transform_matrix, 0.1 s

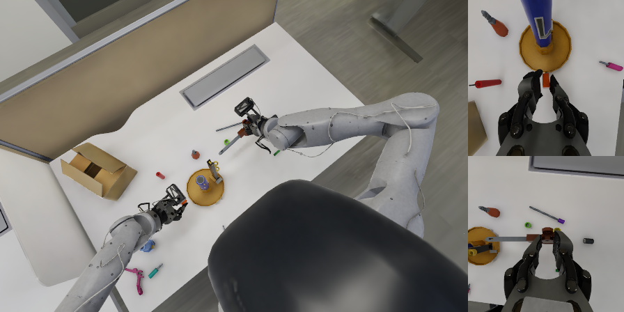R 475 -272 163, 67 7 -74, 11 -99 1, 22. L 381 121 104, 9 -67 -74, -100 -8 -4, 12. Camera 189 17 1007, 24 -18 -95, -61 -79 0
right matrix: 0.736 0.112 0.667 0.475 0.087 -0.994 0.070 -0.272 0.671 0.006 -0.741 0.163; gripper: 0.022
left matrix: 0.032 -0.996 0.086 0.381 -0.742 -0.081 -0.666 0.121 0.670 -0.042 -0.741 0.104; gripper: 0.012

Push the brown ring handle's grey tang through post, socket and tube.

right matrix: 0.628 0.122 0.768 0.454 0.076 -0.993 0.095 -0.255 0.774 -0.001 -0.633 0.137; gripper: 0.004
left matrix: 0.050 -0.993 0.104 0.386 -0.628 -0.112 -0.770 0.100 0.777 -0.026 -0.629 0.111; gripper: 0.000
